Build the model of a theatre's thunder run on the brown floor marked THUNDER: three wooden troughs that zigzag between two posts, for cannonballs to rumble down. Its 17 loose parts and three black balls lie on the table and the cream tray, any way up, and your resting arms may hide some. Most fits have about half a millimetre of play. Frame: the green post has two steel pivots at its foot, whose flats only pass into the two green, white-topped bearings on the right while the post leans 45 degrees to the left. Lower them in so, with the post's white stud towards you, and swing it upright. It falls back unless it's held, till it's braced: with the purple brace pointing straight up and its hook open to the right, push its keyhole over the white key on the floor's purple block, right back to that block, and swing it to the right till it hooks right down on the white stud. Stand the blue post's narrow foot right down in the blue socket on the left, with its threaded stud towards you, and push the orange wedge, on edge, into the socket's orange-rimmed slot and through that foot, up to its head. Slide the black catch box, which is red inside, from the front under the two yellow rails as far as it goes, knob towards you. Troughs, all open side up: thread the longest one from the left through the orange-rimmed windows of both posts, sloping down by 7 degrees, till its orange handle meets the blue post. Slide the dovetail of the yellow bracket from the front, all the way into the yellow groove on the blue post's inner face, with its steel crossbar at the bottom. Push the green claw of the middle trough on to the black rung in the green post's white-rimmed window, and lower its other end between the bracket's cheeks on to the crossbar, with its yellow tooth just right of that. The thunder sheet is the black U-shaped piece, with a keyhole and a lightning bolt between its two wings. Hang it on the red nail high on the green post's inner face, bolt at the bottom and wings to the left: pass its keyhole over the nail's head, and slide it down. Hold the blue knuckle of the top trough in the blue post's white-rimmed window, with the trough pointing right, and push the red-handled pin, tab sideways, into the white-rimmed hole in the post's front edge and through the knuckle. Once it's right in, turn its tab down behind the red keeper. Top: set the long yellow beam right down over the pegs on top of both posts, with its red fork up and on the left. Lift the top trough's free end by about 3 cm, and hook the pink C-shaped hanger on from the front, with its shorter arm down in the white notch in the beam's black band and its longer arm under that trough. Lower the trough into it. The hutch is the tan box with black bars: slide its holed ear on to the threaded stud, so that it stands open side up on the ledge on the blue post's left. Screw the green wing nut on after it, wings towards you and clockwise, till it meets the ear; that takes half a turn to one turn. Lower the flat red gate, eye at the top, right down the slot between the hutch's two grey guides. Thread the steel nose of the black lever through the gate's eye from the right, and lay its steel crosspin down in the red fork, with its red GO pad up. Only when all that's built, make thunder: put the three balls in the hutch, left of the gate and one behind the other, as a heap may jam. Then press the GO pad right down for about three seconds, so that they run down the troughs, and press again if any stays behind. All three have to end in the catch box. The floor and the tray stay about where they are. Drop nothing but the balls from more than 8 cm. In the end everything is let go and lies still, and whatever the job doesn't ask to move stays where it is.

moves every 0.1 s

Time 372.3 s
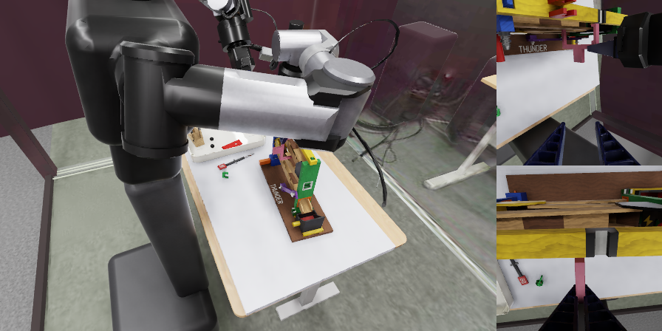C546 R526643411499600501525501403008e535566349 L502622434529570435517429432032e432549512

R501496495
R501496496
R501496496
R502495495
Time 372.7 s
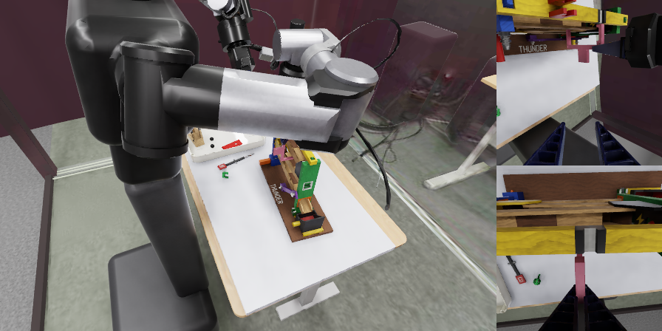C546 R526642409499600500525501403008e535565347 L502622434529570435517429432032e432549512

R502495495
R503496497
R505497498
R507498500
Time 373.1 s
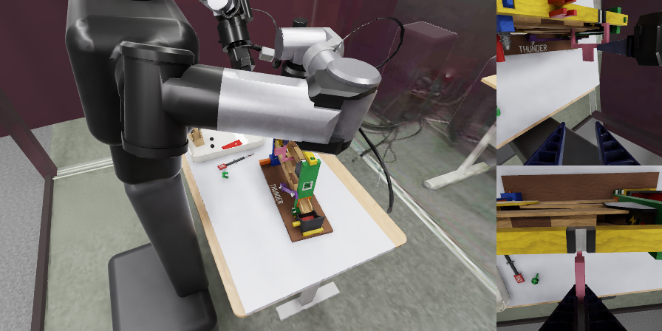C546 R527641408499600500525501403008e536564345 L502622434529570435517429432032e432549512

R508499502
R507499503
R506499503
R507499502
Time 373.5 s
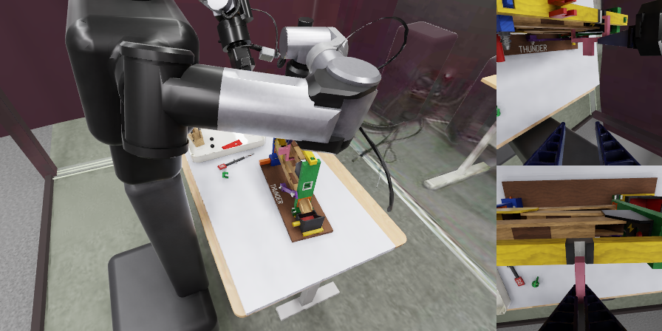C546 R530641408499600500525500403008e536564346 L502622434529570435517429432032e432549512

R506499502e500494503
R506499503e500494504
R508500502
R507500502
